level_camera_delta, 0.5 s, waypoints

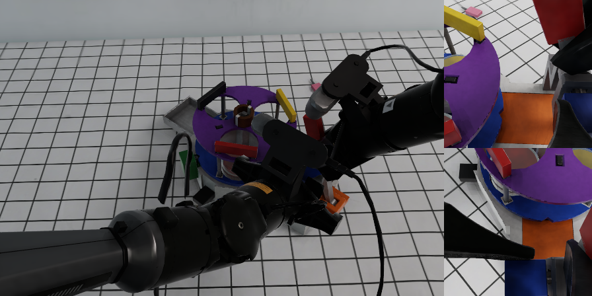R 124 422 346, -47 79 39, 64 0 77, 12. L 106 441 310, 56 51 66, 77 -1 -64, 24. Camera 581, -2 77 63, 100 2 0

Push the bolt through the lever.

R500500500500500500495 L504499505501500500476
